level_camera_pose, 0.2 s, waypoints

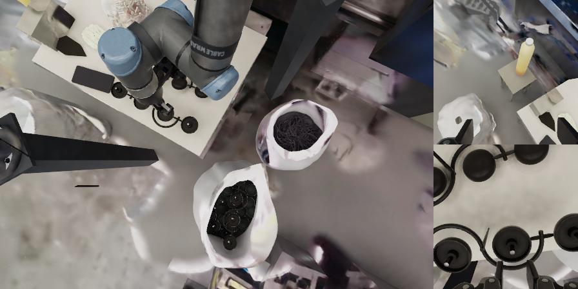R -243 696 163, -10 99 -12, 79 0 -62, 28. L -870 153 321, -21 88 42, 88 -2 48, 88. Camera 861, -9 99 7, 100 9 0
R439674291490599488579500438028 L282538330479588542588498548088

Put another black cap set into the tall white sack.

R438682290486598485573500432029
